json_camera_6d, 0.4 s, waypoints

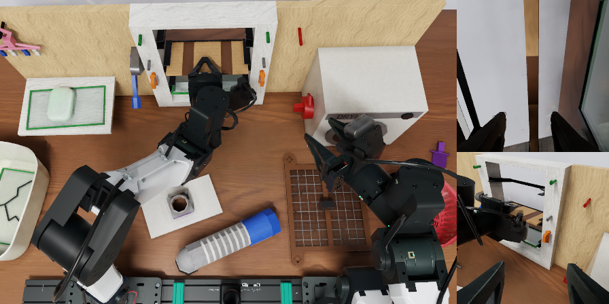R 160 -34 661, -54 -71 46, 83 -52 18, 48. L -48 -179 830, -3 -84 55, 0 55 84, 36. Camera 914, 0 -33 -94
{"right": {"position": [0.160, -0.034, 0.661], "rotation": [-0.112, -0.481, -0.870, 0.835, -0.520, 0.180], "gripper": 0.048}, "left": {"position": [-0.048, -0.179, 0.830], "rotation": [0.999, -0.030, 0.018, 0.002, 0.547, 0.837], "gripper": 0.036}}

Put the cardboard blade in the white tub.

{"right": {"position": [0.160, -0.034, 0.661], "rotation": [-0.111, -0.482, -0.869, 0.834, -0.521, 0.182], "gripper": 0.047}, "left": {"position": [-0.047, -0.179, 0.831], "rotation": [1.000, -0.022, 0.011, 0.002, 0.549, 0.836], "gripper": 0.036}}
